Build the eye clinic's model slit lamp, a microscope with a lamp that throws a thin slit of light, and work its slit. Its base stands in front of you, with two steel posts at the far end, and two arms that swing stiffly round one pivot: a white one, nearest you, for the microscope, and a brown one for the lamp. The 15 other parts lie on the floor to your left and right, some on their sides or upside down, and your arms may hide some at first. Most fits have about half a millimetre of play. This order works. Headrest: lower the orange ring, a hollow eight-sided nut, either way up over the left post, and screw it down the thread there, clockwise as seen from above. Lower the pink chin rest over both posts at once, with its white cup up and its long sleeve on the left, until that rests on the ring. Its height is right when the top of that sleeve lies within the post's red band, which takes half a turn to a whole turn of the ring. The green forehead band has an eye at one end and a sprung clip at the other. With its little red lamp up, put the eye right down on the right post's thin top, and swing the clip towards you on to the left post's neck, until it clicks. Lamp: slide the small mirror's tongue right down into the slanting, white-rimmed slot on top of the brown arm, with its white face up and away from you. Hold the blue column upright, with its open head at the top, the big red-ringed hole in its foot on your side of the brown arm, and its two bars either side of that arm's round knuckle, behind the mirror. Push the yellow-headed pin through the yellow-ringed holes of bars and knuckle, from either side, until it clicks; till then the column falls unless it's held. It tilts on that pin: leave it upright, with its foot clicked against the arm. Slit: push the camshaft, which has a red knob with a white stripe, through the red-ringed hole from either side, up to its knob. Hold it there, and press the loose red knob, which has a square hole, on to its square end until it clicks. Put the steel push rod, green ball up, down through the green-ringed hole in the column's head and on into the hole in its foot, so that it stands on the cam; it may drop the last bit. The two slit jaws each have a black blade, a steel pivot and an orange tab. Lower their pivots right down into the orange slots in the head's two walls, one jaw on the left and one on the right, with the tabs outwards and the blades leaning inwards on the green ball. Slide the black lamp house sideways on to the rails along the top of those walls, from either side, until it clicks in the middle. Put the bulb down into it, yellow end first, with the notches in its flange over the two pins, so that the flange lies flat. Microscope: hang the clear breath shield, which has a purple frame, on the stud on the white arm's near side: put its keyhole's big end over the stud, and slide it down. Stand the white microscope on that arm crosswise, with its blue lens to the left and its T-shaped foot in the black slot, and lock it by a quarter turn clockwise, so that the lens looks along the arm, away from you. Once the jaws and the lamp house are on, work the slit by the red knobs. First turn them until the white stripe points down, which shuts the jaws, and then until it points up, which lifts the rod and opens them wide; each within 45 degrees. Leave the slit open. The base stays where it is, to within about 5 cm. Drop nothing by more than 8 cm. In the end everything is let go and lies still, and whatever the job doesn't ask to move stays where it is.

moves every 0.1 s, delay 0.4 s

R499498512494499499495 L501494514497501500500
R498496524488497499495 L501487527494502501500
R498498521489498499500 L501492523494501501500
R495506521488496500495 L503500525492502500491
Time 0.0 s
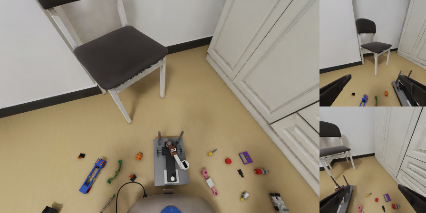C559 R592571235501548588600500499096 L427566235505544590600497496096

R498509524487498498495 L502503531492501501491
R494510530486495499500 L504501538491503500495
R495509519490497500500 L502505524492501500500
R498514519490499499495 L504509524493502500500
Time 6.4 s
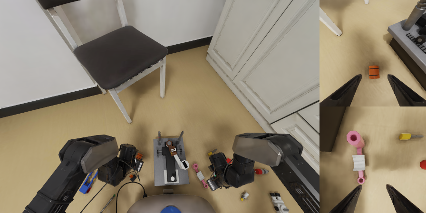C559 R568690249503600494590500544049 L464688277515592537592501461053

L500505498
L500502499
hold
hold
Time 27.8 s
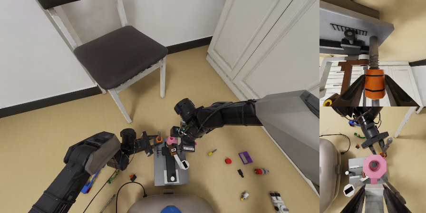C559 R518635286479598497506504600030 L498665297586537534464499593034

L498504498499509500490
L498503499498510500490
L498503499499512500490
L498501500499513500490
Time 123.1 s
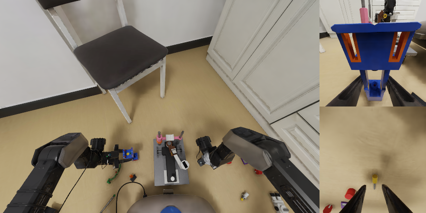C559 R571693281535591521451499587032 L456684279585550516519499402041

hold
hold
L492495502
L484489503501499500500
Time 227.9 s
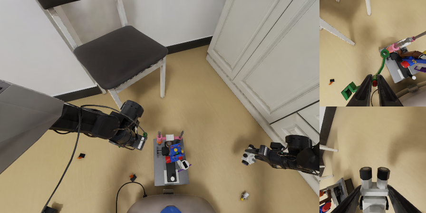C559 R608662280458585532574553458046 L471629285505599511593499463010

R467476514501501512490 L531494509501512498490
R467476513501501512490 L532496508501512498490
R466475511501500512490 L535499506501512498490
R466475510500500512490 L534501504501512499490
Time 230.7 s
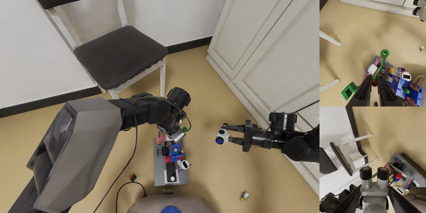C559 R560621293414541530519581445046 L510624295521597515561499421010

hold
hold
hold
L499502500
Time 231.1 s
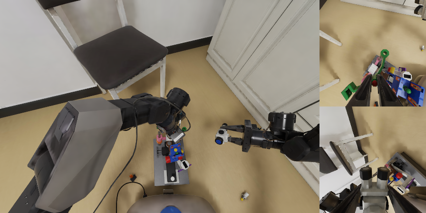C559 R559621293413540530519581445046 L510624295521597514561499421010

L499504500
L499505500
L500505500
L500506499
L500507499
L500506499
L500506500
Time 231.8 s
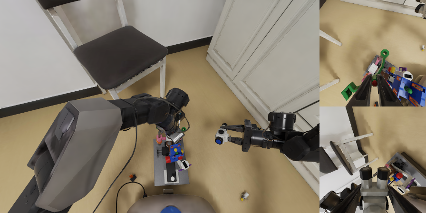C559 R559621293413540530519581445046 L509625295521597514561499421010

L501506500
L501506500
L501504499
L500503499
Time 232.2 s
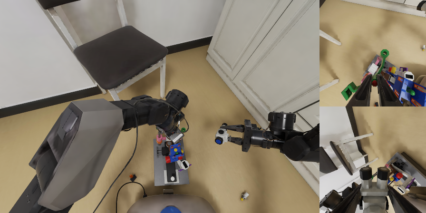C559 R559621293413540530519581445046 L509627295521597514561499421010

L500502500
hold
hold
hold
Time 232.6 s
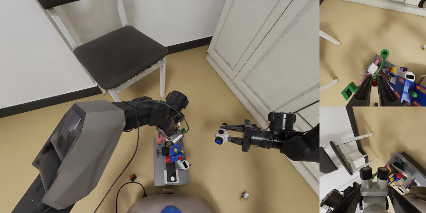C559 R559621293413540530519581445046 L510628295521597514561498421010

hold
L500506499
L500511499
L499513500501501500490
L500512500
L502502500501497500490
L504493500501494500490
L503492499501494500490
L502495499501494499490
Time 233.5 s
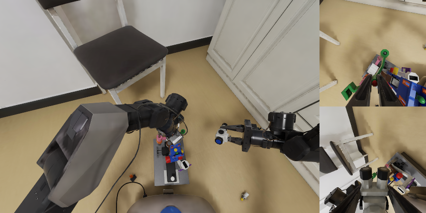C559 R559621293413540530519581445046 L510632295521597515560499420010

L502497498501493499490
L502497498501493500490
L502496498501494500490
L502497498501494500490
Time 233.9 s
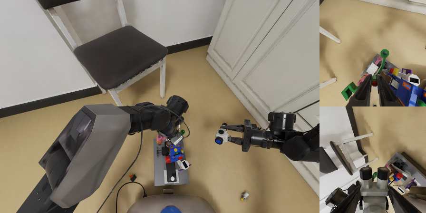C559 R559621293413540530519581445046 L510633294519597516565499424010

L501498498500493500490
L501500497500493499490
L501500498500496499490
hold
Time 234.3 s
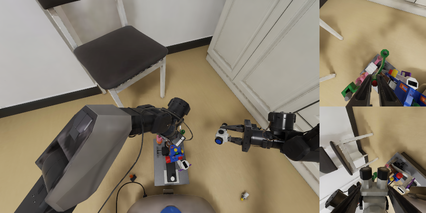C559 R559621293413540530519581445046 L510633293518597518572499430010

hold
L501498500
L501498500
hold
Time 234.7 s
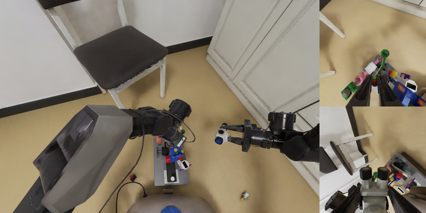C559 R559621293413540530519581445046 L510633292517597519576499435010

L501499500500500500514
L501500500500500500510
L500500500500500500507
hold
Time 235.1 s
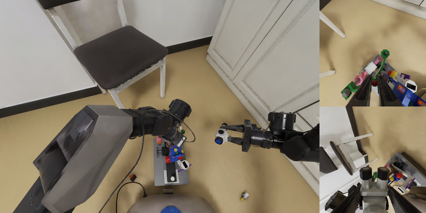C559 R559621293413540530519581445046 L510633292517597519577499436010

hold
hold
R488497503499502499490 L498488497
R477495505499503498490 L496476494499501501500
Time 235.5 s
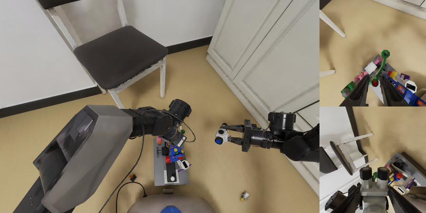C559 R559621293413540530519581445046 L510633292517597519577499436020

R465488505500502500490 L498466494499498498511
R461484504500502502490 L501463497500495494511
R463484503501502502490 L501466498501495493507
R464482502501503502490 L501476500500493492507
R465479502500504503490 L501483500498490491506
R469480501501502504490 L499489501498491493500
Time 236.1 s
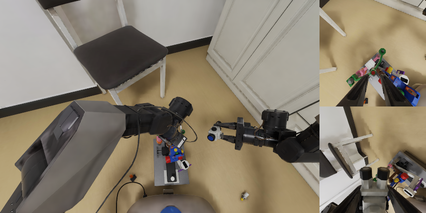C559 R551619295416542533516579441046 L509626289517597517578497438027

R473480500501502504490 L501491499498490492500
R476482500500503504490 L504491499497487489500
R484486499501501503490 L504491498495487488506
R492492499 L504491499495488488506
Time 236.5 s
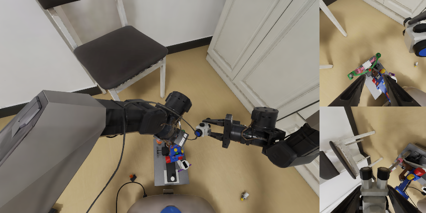C559 R538614297416540537511579440046 L510618288526595517583487446036

R499497500 L503491499496488488507
R501498501 L503492498495488488500
R501498501 L503493499494488488500
R501498501 L503493501495488489500
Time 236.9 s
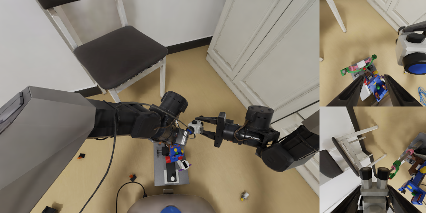C559 R530609297416536539506579439046 L513615287537591516588471463040

L502494501495488489500
L503494500494488488500
L502495501494488488506
L502496502494489488506
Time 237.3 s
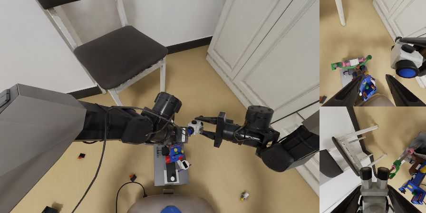C559 R530609297416536539506579439046 L515613285550585516586453481045

L502496502494489487500
L502495503494489487500
L502497503494489488500
L501500503494489488500
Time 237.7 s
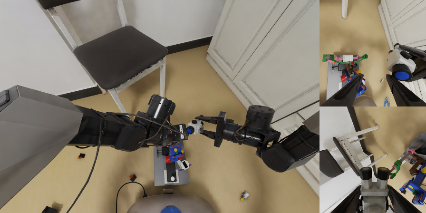C559 R530608297416536540505580440046 L517612285561578518579438501049

L501499505494489487500
L500498506494490487500
L499496507495490486500
L498495507495490486500
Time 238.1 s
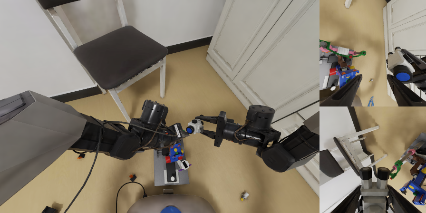C559 R530608297416536540505580440046 L518612284570569519566427520050

L497494506494490486505
L496493506494491486505
L495490507495491485505
L494489506495492485500
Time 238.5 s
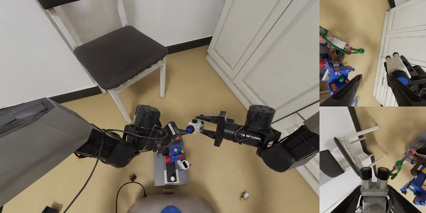C559 R530608297416536540505580440046 L518611285579557523547420537050

L494493501494494485505
L492495499492494486500
R500498501 L494497498491495486506
L497497497491496486500
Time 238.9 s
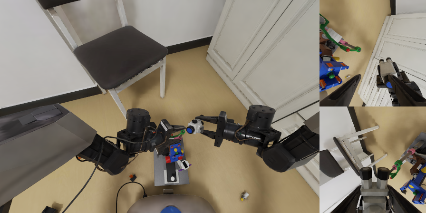C559 R530608297416536540505579439046 L517607287586542529523416550056

L503501499495498492506
L507505500
L508504502
L508501502
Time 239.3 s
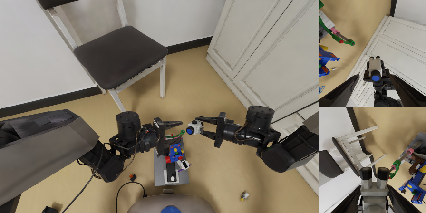C559 R530609297416536540505579439046 L516602287591524533500420560063

L508501501
L509502501
L508502502
L505502500
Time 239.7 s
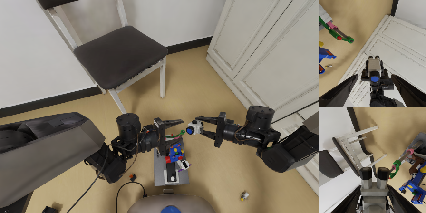C559 R530608297416536540505579439046 L517603288592521533496421561067

L502502499
hold
hold
hold
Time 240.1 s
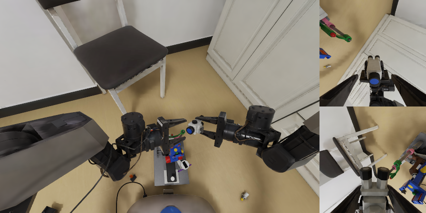C559 R530608297416536540505579439046 L520603289592521533496421561067

L507503502
L514504504
L518505505
L518506504499501499500
L517506505
L517507505
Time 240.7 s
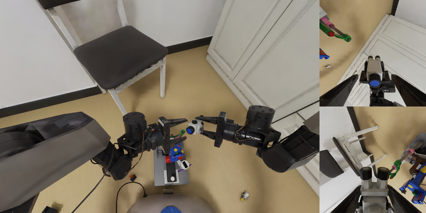C559 R530608297416536540505579439046 L521603290592521533496421562067

L512505503
L507503501
L503502501
hold
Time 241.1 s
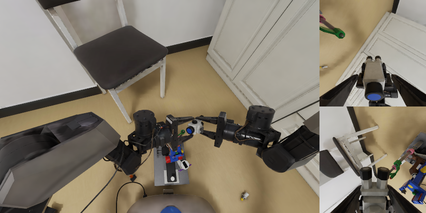C559 R530608297416536540505579439046 L528605292592521533495422562067

L501501500499500500467
L500501499499500500467
L500500499500500500479
L500500500500500500485
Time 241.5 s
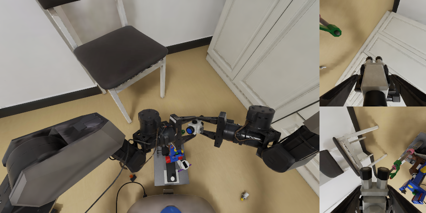C559 R530608297416536540505579439046 L530605293592521533496422562067

L500500500500500500485
L500500500500500500485
R500500500500500500514
R500500500500500500509
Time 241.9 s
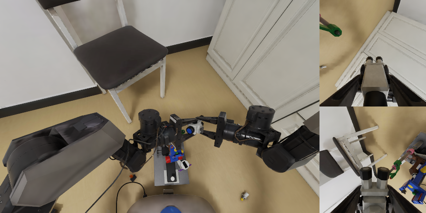C559 R530608297416536540505579439046 L531606293592521532496422563050

R500501500500500500506
hold
hold
hold
R510497496
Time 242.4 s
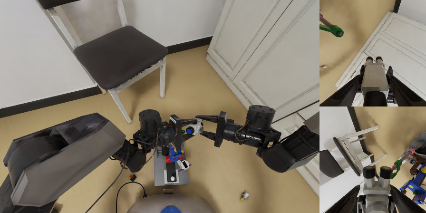C559 R530608297416536540505580440055 L530606293592522532496423563050

R520493493
R528490491 L491496498504502502490
R533489493 L481493496509503503490
R526493489504497495500 L480495494512505505490
R519498485506491492500 L483500494514506507490
R506500484506487493500 L487503490514508507490
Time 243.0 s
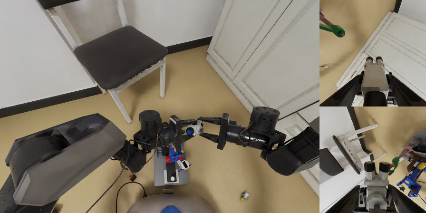C559 R533606294414535538506579439055 L530607292592522531497422563050

R498500486507486494500 L489503489514509507490
R494499488507485495500 L489503489514509506490
R494498488507485495500 L489502490514508506490
R494497489508486496500 L489503490514508506490
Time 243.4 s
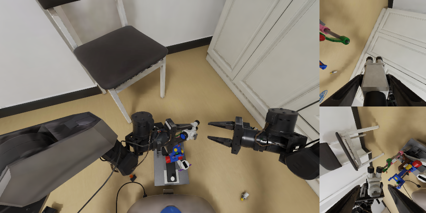C559 R540605288413538532517582446055 L524608288593525527509413549050

R492495488508485497500 L490502489514509505490
R492496488508484498500 L491502489515509504490
R492495490508485498500 L492502489515509504490
R493499492508485497500 L494503489514509504490
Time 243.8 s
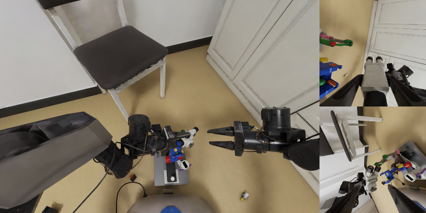C559 R539606282412543518534586461055 L521610282594529519523407527050

R493502493508485497500 L495503489514509504490
R494502495508485497500 L499501488515510503490
R495502495508485497500 L502500486515511502490
R495501497508485498500 L504504487514510502490
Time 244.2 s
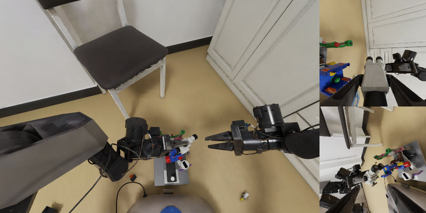C559 R536605277411545503544588482055 L519612276594531512531405502050

R495502499508485498500 L505507486514510502490
R496503500508485498500 L507508487514510502490
R496504500508485498500 L507508488514510503490
R497505501508485498500 L509507488514510502490
